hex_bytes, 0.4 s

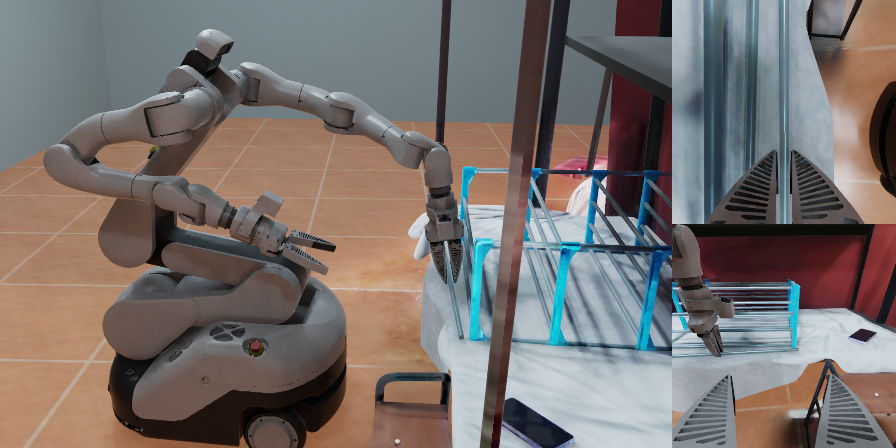R -20 660 1569, 92 37 -12, -13 2 -99, 118. L 307 802 1773, 15 99 -1, -99 15 6, 17. Base. Camera 819, 0 34 94, 100 0 0

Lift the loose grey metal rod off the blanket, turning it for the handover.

8048007FD80080080003780980780F7FE7FE7F4F79800800800
